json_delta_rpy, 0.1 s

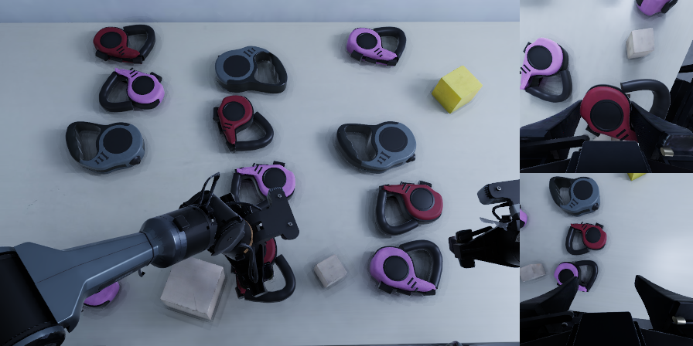R 203 -365 129, 33 7 -94, 13 -99 -2, 98. L 200 -1 73, 9 -25 -97, -94 -33 0, 75. Camera 1 5 851, 40 -2 -92, 0 -100 2

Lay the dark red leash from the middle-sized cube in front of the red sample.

{"right": {"grip": 1.00}, "left": {"position": {"x": 1.3, "y": 1.2, "z": 8.5}, "grip": 0.35}}
